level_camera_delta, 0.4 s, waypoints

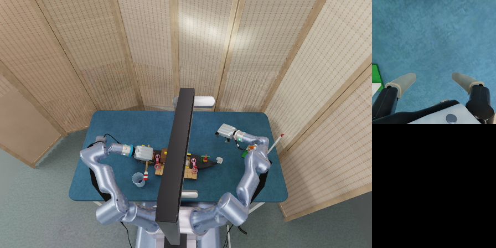R 260 1195 672, -1 100 0, -80 0 60, 51, tips 3 64 133, 5 136 140, -7 87 84, -25 86 81, -44 91 80. L -222 1206 509, 0 100 -8, 100 0 1, 10, tips -1 76 133, 1 112 140, 11 83 87, 29 83 82, 48 89 80. Camera 1333, 1 83 55, 100 -2 0

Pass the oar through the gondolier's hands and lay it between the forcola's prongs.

R500500500500499500504t500501500i500499500 L499508499508498500490t500500500i500500500
